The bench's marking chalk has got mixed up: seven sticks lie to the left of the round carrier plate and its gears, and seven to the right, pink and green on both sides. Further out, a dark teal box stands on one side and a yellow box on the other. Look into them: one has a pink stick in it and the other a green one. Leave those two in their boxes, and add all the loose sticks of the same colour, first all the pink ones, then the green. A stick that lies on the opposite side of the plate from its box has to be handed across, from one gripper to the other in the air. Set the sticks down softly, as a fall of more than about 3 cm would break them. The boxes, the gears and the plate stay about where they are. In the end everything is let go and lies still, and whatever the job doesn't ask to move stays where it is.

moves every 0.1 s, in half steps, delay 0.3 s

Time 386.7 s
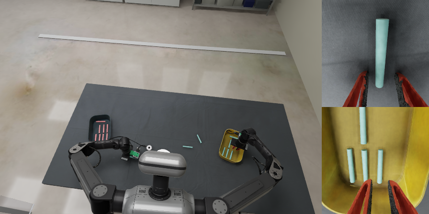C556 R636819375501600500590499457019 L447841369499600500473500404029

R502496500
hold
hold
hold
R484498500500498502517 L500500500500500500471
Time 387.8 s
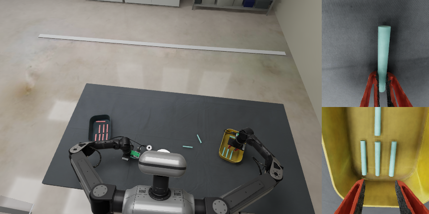C556 R624817374494600501591506458036 L448841369501600500472500404008

R377482502510488531500 L559404506478458489493
R377482502510486533500 L586414511471446481493
R375484500511486535500 L600436511469440476493
R373484498511486537500 L599456505467438476493
R372486496511484537500 L595468504465438476493
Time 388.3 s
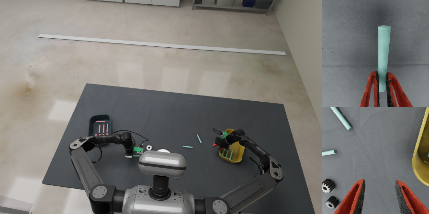C556 R595812375467594508588533467036 L460825367512598486498486401008

R372490494509484535500 L593476502465438476493
R370492494509486535500 L591478504465436476493
R368492493509486535500 L593482502464436474493
R368494491508486533500 L591486500464436474493
R366498491506486530500 L596488496463438477493
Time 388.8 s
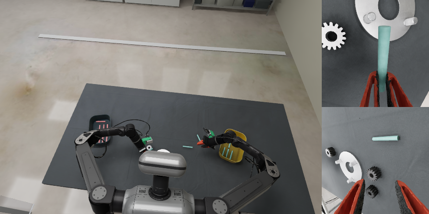C556 R562805376437576513574565482036 L487816368549583474547449428008

R364502491505486526500 L600486495462440475493
R372510492505488520500 L606484494469446476493
R382518493504490516500 L604486491471454480493
R406528494501494510500 L581488490482472486493
R425536494499496504500 L559492488491486491493
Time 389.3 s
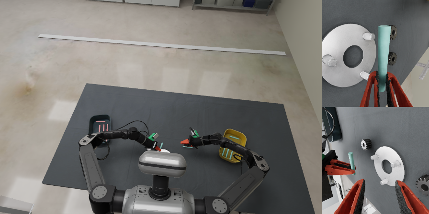C556 R534804377421560512560580492036 L511812370577562487560422482008

R447532497 L528496494498494496493
R461524497 L509498495
R477514497
R488508498
R496506499
